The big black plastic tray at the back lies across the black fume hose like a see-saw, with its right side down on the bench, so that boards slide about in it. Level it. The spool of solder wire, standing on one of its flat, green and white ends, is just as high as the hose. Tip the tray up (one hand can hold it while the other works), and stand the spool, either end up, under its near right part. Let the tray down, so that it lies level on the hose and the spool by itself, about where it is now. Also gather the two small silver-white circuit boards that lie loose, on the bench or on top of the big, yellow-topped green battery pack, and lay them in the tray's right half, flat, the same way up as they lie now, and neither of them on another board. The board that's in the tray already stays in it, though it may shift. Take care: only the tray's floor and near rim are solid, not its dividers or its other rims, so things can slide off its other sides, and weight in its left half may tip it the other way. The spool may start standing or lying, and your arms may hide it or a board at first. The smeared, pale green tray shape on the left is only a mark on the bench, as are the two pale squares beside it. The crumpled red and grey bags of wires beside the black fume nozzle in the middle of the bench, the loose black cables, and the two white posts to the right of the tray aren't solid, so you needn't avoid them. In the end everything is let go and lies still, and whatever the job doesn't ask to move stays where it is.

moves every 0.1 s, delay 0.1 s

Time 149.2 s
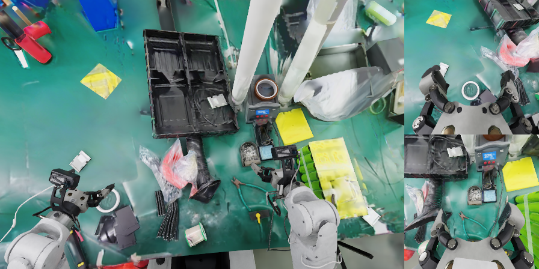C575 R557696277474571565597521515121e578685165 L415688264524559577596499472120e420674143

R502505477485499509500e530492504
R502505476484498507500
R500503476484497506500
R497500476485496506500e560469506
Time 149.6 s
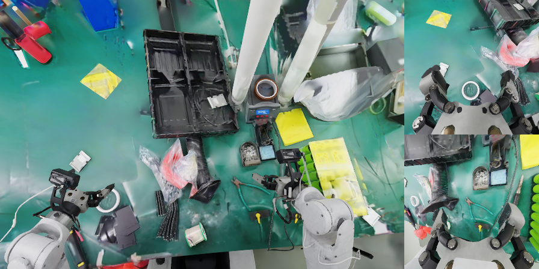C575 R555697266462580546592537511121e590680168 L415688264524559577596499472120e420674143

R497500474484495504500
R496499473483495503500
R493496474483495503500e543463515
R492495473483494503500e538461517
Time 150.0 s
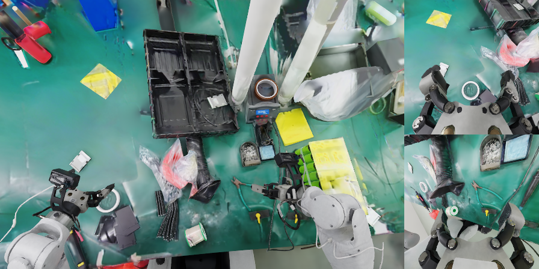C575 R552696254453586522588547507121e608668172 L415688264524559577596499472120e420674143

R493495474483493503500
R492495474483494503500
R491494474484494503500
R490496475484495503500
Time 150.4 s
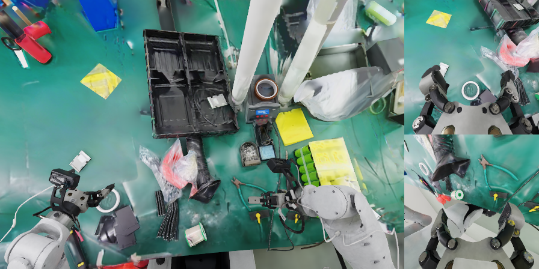C575 R547694243447585496585553503121e618656179 L415688264524559577596499472120e420674143

R490497476484497502500e511478514
R487499478486500501500
R486501481488503501500
R480504481489506501500
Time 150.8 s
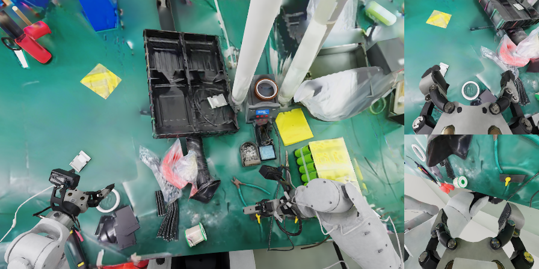C575 R542693233445581478583554491121e621651183 L415688264524559577596499472120e420674143

R478506482490509500500e501498500
R475510483492512499495e501498497
R478513486494514496495
R475513485494515496495
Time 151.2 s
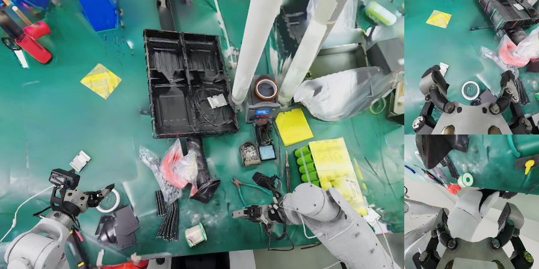C575 R532697228442579480580551469117e622649184 L415688264524559577596499472120e420674143

R475514485493515496500
R478517487493519493500e511459527
R477519486492521492500e502480521
R475519484491522492495e495499516
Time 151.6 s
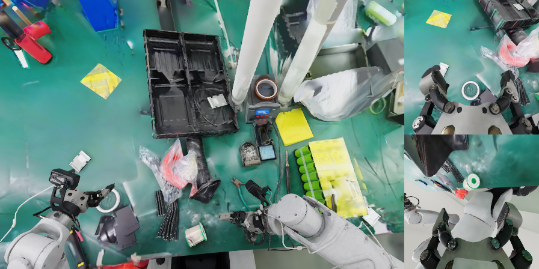C575 R522701224441580486574545450115e624642189 L415688264524559577596499472120e420674143

R473520483491521492495
R470519481491520493495
R468518479491520494500e484522516
R479510484494512497500e490508515
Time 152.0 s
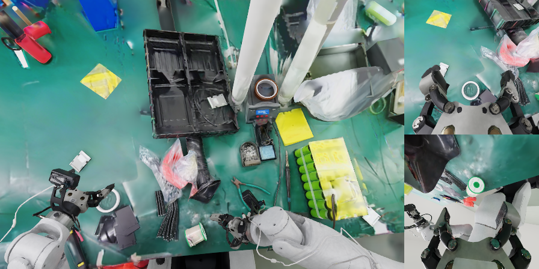C575 R512708219446584495558533425109e620646194 L415688264524559577596499472120e420674143

R485507487496507498500
R484508495497510497500
R482507489496509498500
R489504492498504499500
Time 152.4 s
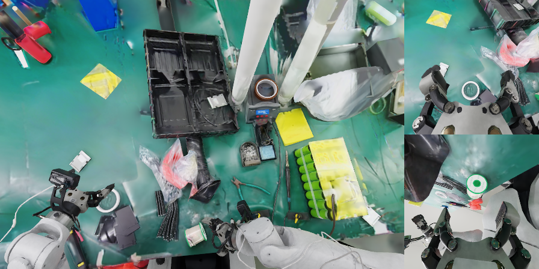C575 R506712216449586497549527417109e616651198 L415688264524559577596499472120e420674143

R492504493498503499495
R491504495497505499495
R491504494497505499500
R493504496498504499500
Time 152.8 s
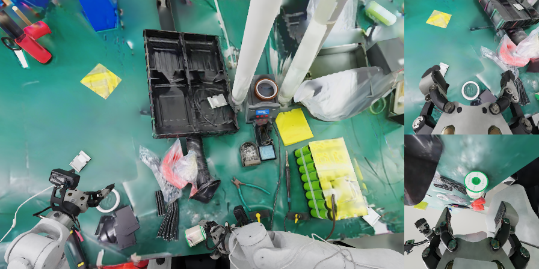C575 R503713214450586498544524413105e613655200 L415688264524559577596499472120e420674143

R493504496498504499500
R494504496498504499500
R493503495498504500500
R495503496499503500500
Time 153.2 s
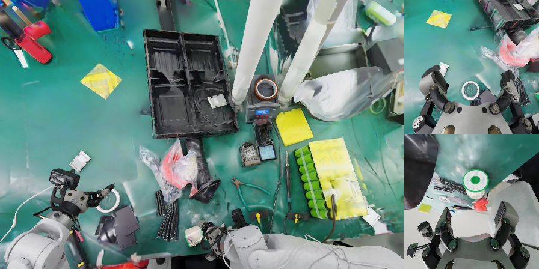C575 R500714213451587499538521410105e610657200 L415688264524559577596499472120e420674143

R498502497
hold
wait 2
R496514499
R494525499
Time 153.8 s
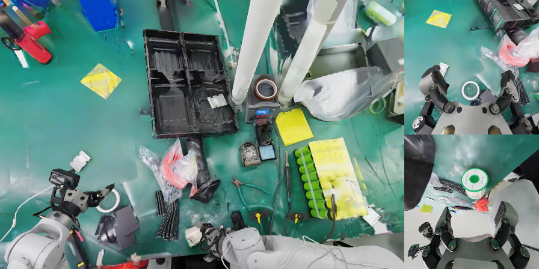C575 R499716213451587501538522410105e609659200 L415688264524559577596499472120e420674143

R496520497
R496516498
R493516500
R494517499
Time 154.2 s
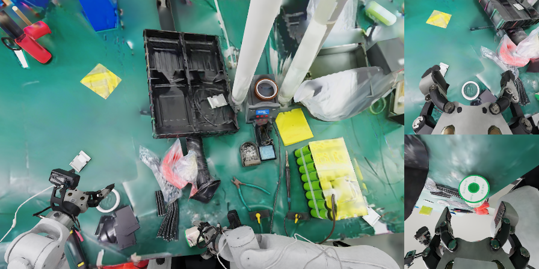C575 R497724213451587500538521410105e607661200 L415688264524559577596499472120e420674143

R496511499
R497508499
R496507499
R496508499
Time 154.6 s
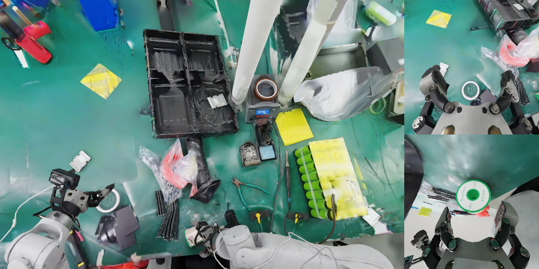C575 R496728212451587500538521410105e605663200 L415688264524559577596499472120e420674143

R496507499
R496507499
R496507499
R497505499
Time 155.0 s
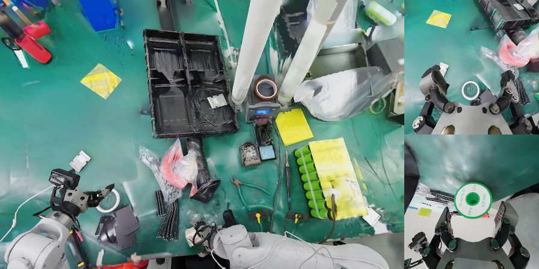C575 R494731212451587500538521410105e603665200 L415688264524559577596499472120e420674143

R499502500500499500460
R499501500500499500460
R500500500500500500460
R500500501500500500460
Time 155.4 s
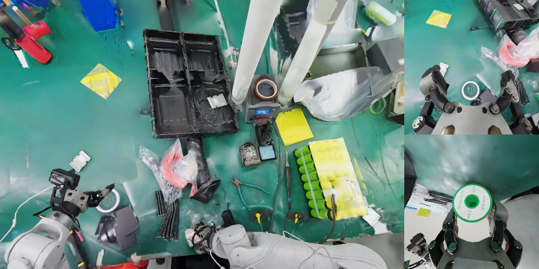C575 R494732212451587499538521410072e603665200 L415688264524559577596499472120e420674143

R500500501500500500460
R500500501500500500460
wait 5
R506487503506496501490 L508500507499499500500
R513474507512491502490 L515500515497499501500
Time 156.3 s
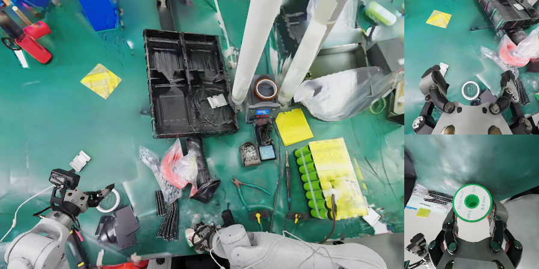C575 R495731213451587501540524412072e605663199 L416688265523560577596499473120e420675145

R520475510514489503490 L521498519497499501500
R526484512514490504490 L521497520497499501500
R532490513514490503490 L522498519497499500500
R532490512514490502490 L521498519498499500500
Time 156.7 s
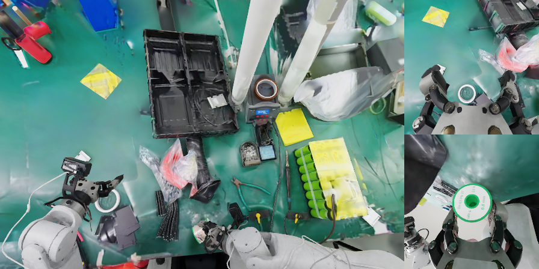C575 R505724218446583511552543426072e615653196 L423688273520564574597498475120e419678154

R531489513514490502490 L521499519497499500500
R530489513514490503490 L521499519497499500500e492503527
R531489514514491503490 L521498520498499501500e490501527
R531490513514491502490 L520500518497500502500
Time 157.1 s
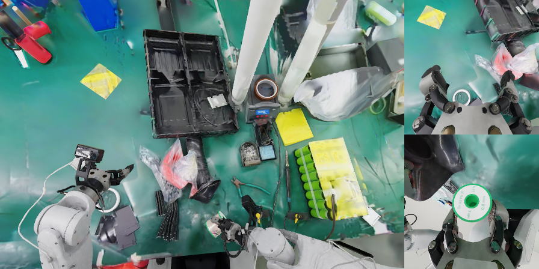C575 R517720224440578519559559445072e624641188 L431688280517567572598498478120e419680164

R531490513514490502490 L522499519497500501500
R531490514514490503490 L521498519497499500500
R530491517514492501490 L521498519497499500500e496498531
R527492518514492499490 L520499519497499501500e494496531
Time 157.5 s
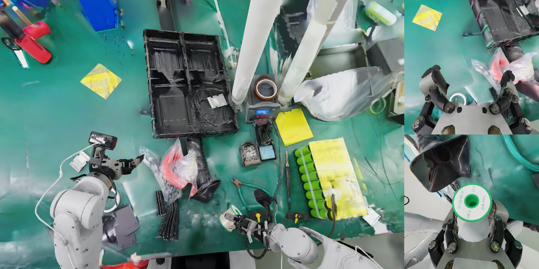C575 R529716230434571525563570468072e629631181 L439688288516571569598497480120e419680176

R521491521515492498490 L519500519497499502500
R518491525515494497490 L520500519497499501500
R513490529515495495490 L521500519496499500500
R509491531515495493490 L520501519496499500500e501493530
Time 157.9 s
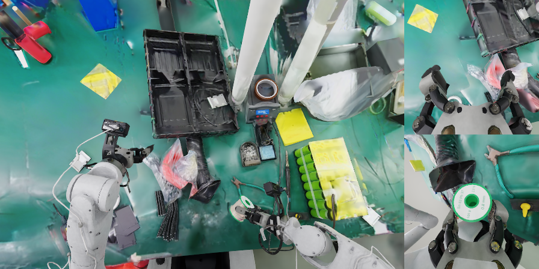C575 R537714239435568533569571490072e630628178 L446689295513575565598498482120e419678187

R504490534516496492490 L519502519497499501479e498491528
R500490535516497491490 L517504519497499502479
R499490536516497491490 L518506519497499501466
R498489536516496491490 L518506519497498501477
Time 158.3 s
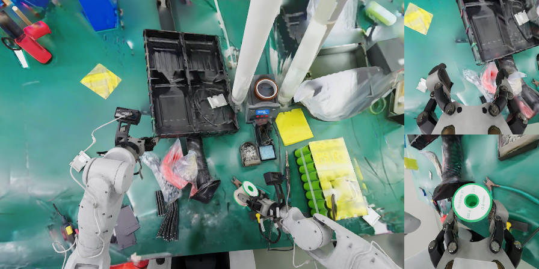C575 R539711253442568545579561509072e629630182 L453691303511578562599499484092e421676198

R497491536517496491490 L517507519496498501466e507490525
R496492536517497491490e494517511 L518507519496499501477e506489525
R493495534516497490490e492520513 L516507520497499501466
R490498531515497491490 L517507519497499501476
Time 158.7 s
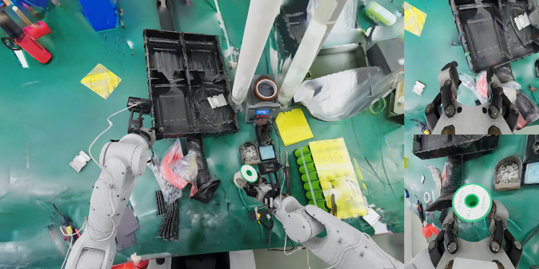C575 R538709268450564558586544525072e627635187 L459694310508581558599499487051e426672207

R486500529515496491490 L517508519497498501465
R486501530516496490490 L517508519497498501476
R482503529516496491490 L515510516497499501472e509487519
R480505529516496491490 L512512514497499501482e506489516
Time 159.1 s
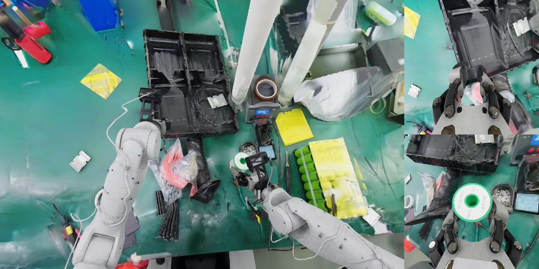C575 R534711280456557569590524538072e621643195 L466698318507584554599499489007e431669214

R480507528515496491490 L504518510498499501494
R480506528515496491490 L502522506
R487502517509498495490 L501516502
R489505513505499497490 L501512499
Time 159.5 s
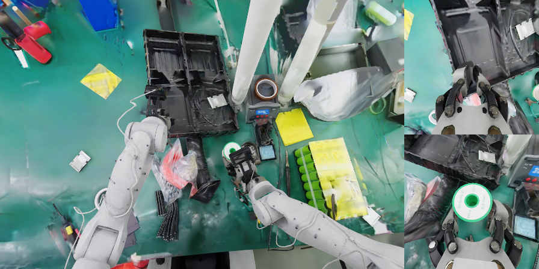C575 R527715289458549576589506545072e614650203 L467704321505585553600500491000e433667217

R491508515506499497490 L501509500
R490508515506498498490e486514506 L500510500
R492508511503499499490e489512503 L501506500
R495508508 L501502499
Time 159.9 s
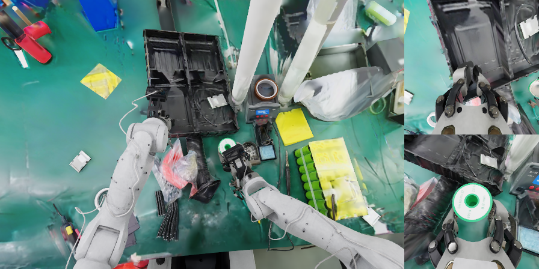C575 R524720294459547579589500546072e609654206 L467707321505585553600500491000e433667217

R495505506 Le494498502
R495503506 Le493498502
R496501505
R496500504
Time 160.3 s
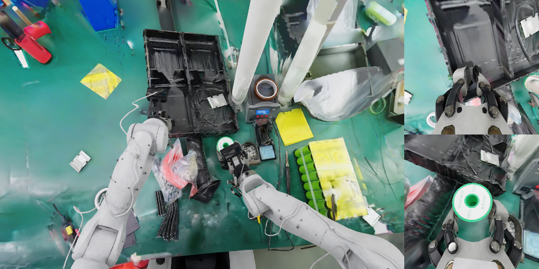C575 R523723296460547578589500546072e607656207 L467708321505585553600500490000e432667217

R496500504
R496501505
R496500504
R497498503
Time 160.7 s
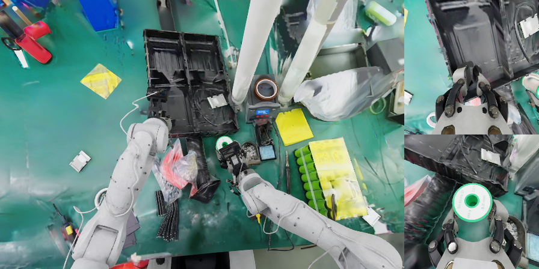C575 R523725297460547578589500546072e606657208 L467707321505585553600500490000e432667217

R497496502
R498496502
R498496501
R497495501
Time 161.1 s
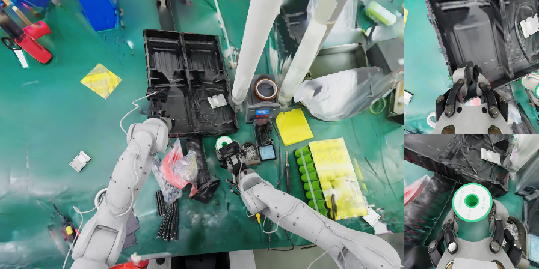C575 R523725297460547579589500546072e605657208 L467707321505585553600500490000e432667217

R498497501
R499498501
hold
hold
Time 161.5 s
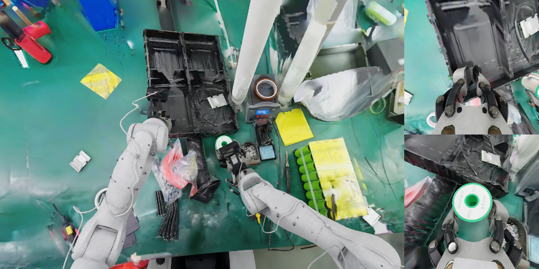C575 R522724297459546579589500546072e605657208 L467707321505585553600500490000e432667217

hold
R499501501 L499508500
R498503501 L498515500
R498504501 L498521497
R499505501 L498520497
R499505502 L499517497
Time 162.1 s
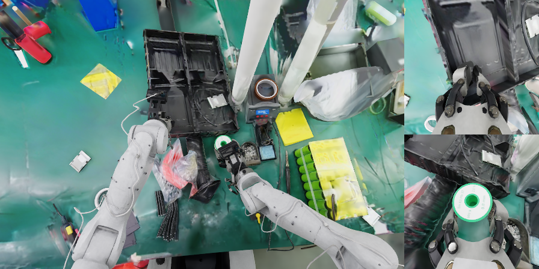C575 R521725298459546579589500546072e604658208 L466713321505584554600500491000e432668216

R499505502 L498516497
R499504501 L498517497
R499504501 L498518497
R499505502 L499517497
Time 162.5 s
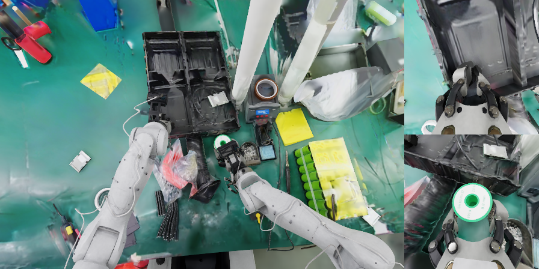C575 R521727299459546579589500546072e603659209 L465718321505584554600500490000e432668215

R499505502 L499517497
R499504502 L499517497
R499504502 L499516497
R499503506 L499511497
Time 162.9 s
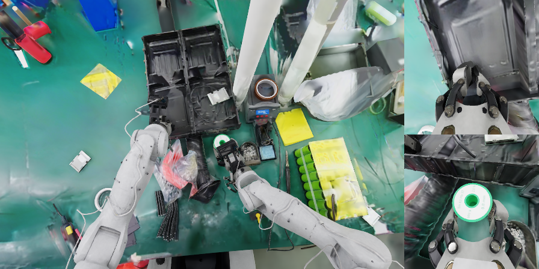C575 R520728300459546579589500546072e601659209 L465723321505584554600500490000e432669214

R500503510 L499507497
R500501517 L500504498
R500500522 L500504498
R501499527 L500504498
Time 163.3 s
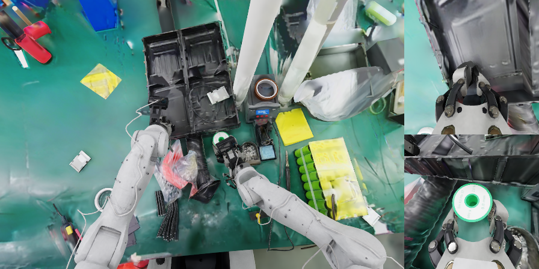C575 R520729305459546579589500546072e598660212 L465724321505584554600500490000e433669214

R501499529 L500503498
R502498529 L500502498
R501498526 L500502498
R501499520e489503505 L500502499
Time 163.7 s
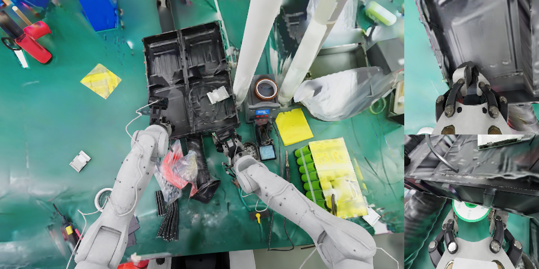C575 R519729316459546579589500546072e593660216 L465725321505585553600500490000e433669214

R501499516e490504503
R501501513
R501502510
R501500509
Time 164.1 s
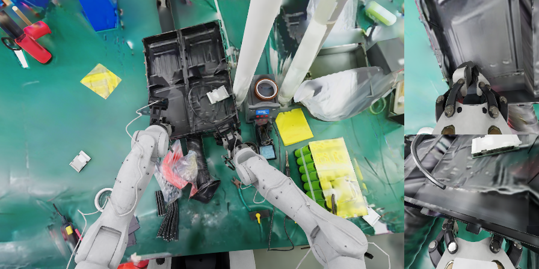C575 R519730321459546579589500546072e589661218 L465725320505585553600500490000e433669214

R501498509
R501499508
R501499507
R501500505
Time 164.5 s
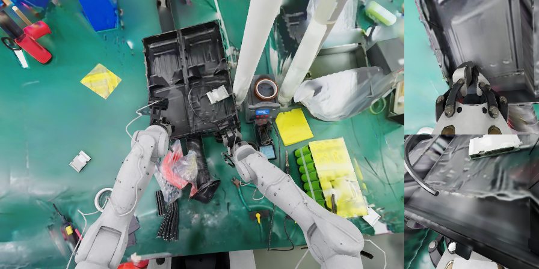C575 R519730323459546579589500546072e587661219 L465725320505585553600500490000e433669214

R501502503
R501502502
hold
hold
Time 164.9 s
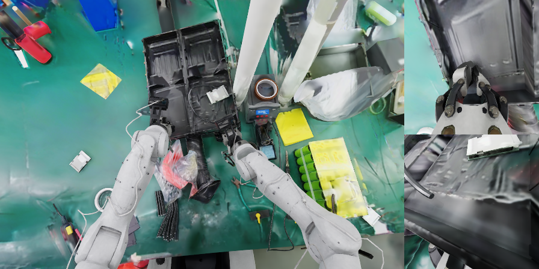C575 R519730324459546579589500546072e586661219 L465725320505585553600500490000e433669214

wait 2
R500502500
R500503500
R500502499500500500519
R500501499500500500519
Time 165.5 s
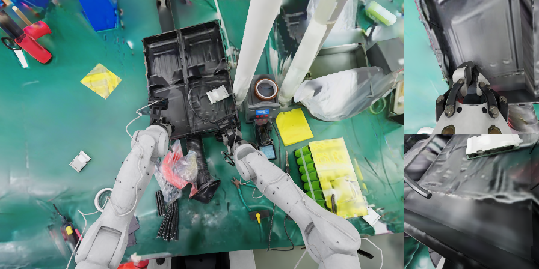C575 R519731324459546579589500546073e586661219 L465725320505585553600500490000e433669214

R500501499500500500516
R501503499
R501504499
R501504498
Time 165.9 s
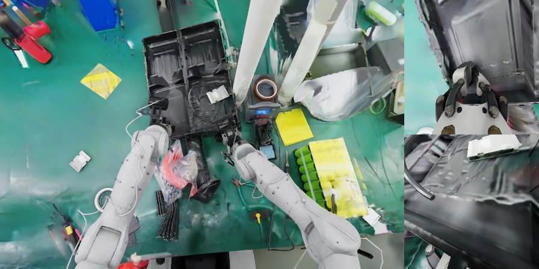C575 R519730324459545579589500546089e586661219 L465725320505585553600500490000e433669214

R501503498
R506499485 L500500500500502500500
R512496472 L500500500500503500500
R513496467 L500500500500503500500
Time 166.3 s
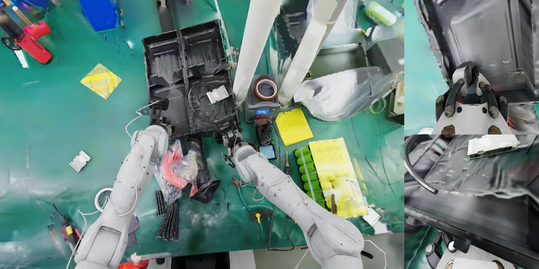C575 R521729319460545580589500545089e591661216 L465725320506585553599500488000e432669214

R507495466 L500499500500504500500
R502492464 L499498500500504500500
R500492465 L499498500500504500500
R502484470 L499495500500503500500
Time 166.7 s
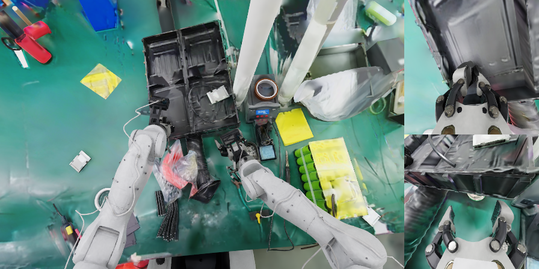C575 R524726306460545579589500546089e601659210 L465724320510585552599499483000e431669214

R504476475 L499493500500503500500
R504481485e515495486 L499495500
R505478491e514494487 L499494500500502501500
R509472490 L499491500500503501500
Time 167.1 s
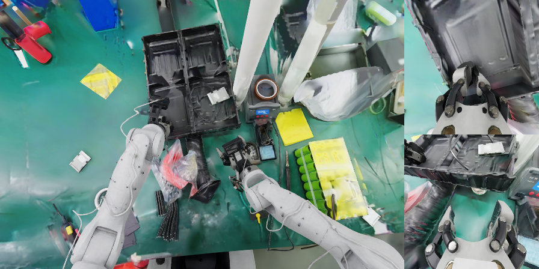C575 R525718298459546579589500546089e609655204 L465722320511585552598499480000e430669214

R509467490 L499490500
R514465490500499500500 L499477500500503500500
R519465488 L499464500500504500500
R528474488499500499500 L491460500502504500500
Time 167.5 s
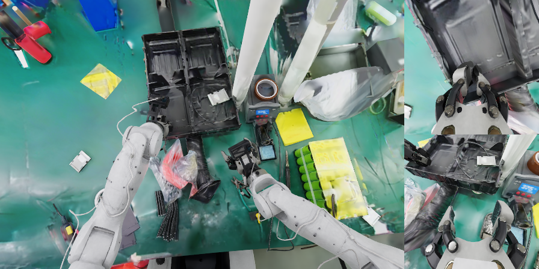C575 R531705294459547578588500547089e616649199 L465713320513585551597500476000e427668215

R531484486498499498500 L483467496501504500500
R532490487497499498500 L479474494500503500500
R532491488497500498500 L474484491501503500500
R534492488498500498500 L468493488501504500500
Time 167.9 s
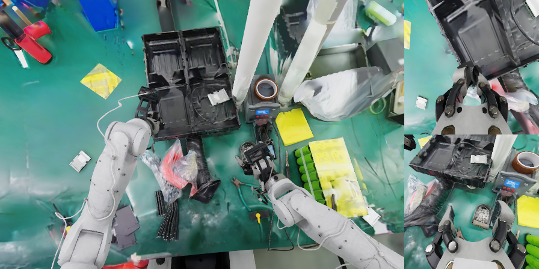C575 R543701288459551575588500548089e624639191 L458702317517584551595499470000e420667214

R533493488498499498500 L466499487499503501500
R534493487498500498500 L466499487500503501514e469496487
R534492487497500498500 L466500487500503500508e467495485
R533493488497500498500 L464503487500503501505
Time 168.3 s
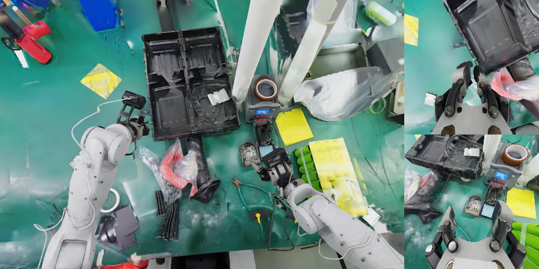C575 R556698282459555572587500549089e629630182 L444702312519585550594499466009e410666208

R534493488498500497500 L467505487500504500510
R534493487498499498500 L466507487500503501512
R533493488497500498500 L466508487500503501508
R535493488497500497500 L468508487500503500514e474491482
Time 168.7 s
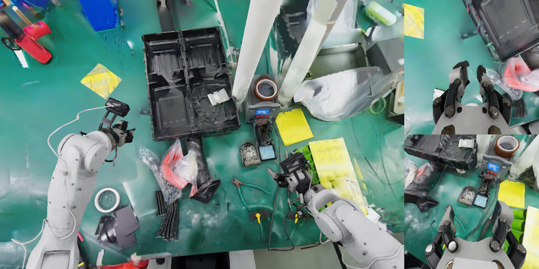C575 R569696277459559569586500550089e631621173 L432704307522585549592499460018e400665201

R535493487498500498500 L465509486500503500513e473489482
R535493488498501498500 L465510486500504502508
R535495488497500498500 L467510486499503501515
R535495487497500497500 L466509486499503500514
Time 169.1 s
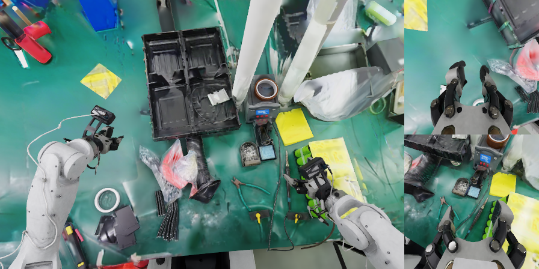C575 R582694271459563566585500552089e631613166 L419707301524585548590499456036e392661194

R536495488498500497500e497478488 L466509487500503500508
R534496487498500498500e497478490 L465510487500503501514
R536500484496500497500 L465510486499503501513
R534501484496500497500 L466509486499502500508
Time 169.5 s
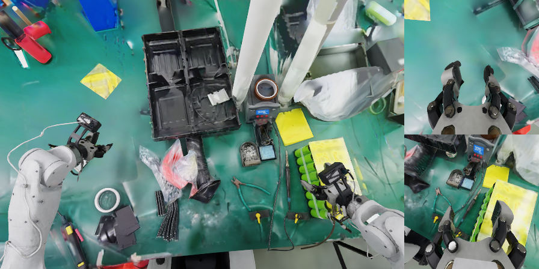C575 R595693265461567563585500553089e630606161 L406711296526585546587500451055e386658188

R534500485497500498500 L466509486500503500515
R534501484497500498500 L465510486500503501514
R535501484497500497500 L466509486499502501508
R534501484497500497496 L468511487499503500511
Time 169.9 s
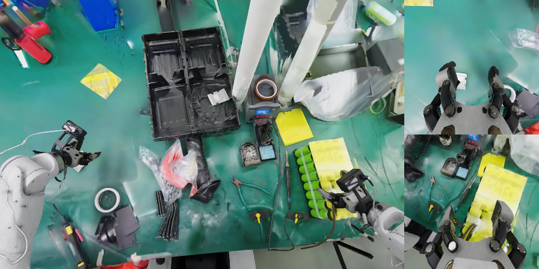C575 R608693259462571559584500554089e629602158 L393714291528584545585500447069e382655184

R535501483497500498500 L468514487499503500510
R534501484497500498500 L468515487499503501507
R535502484497500497500 L472519489500503501500
R534501483497500498500 L474524490500503500500
